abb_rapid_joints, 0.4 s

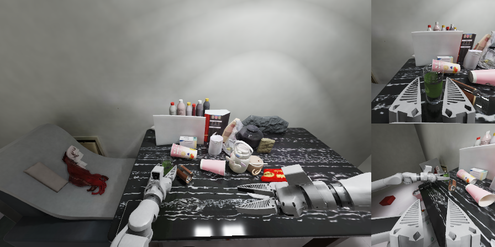R joints -98 -52 36 -126 39 -27 66, 309 -174 192, 23 85 -48, 89 -38 -25, 84. L joints 81 -1 11 -120 6 19 3, 536 123 82, 93 -10 -34, -11 -99 -1, 82. Base. Camera 47 26 676, 84 0 -54, 0 -100 0
T_ROB_R: MoveAbsJ [-98.1,-51.6,35.6,-125.9,39.3,-26.8,65.9], vmax, fine, tool0;
T_ROB_R: g_MoveTo 84.2;
T_ROB_L: MoveAbsJ [80.6,-0.9,10.8,-119.5,6.3,19.3,2.5], vmax, fine, tool0;
T_ROB_L: g_MoveTo 82.3;
Set_base [0.0,0.0,0.0];

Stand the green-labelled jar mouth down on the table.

T_ROB_R: g_MoveTo 86.0;
T_ROB_L: MoveAbsJ [79.6,-1.1,10.7,-118.7,6.1,19.4,2.5], vmax, fine, tool0;
T_ROB_L: g_MoveTo 74.0;
Set_base [-0.1,0.0,0.0];
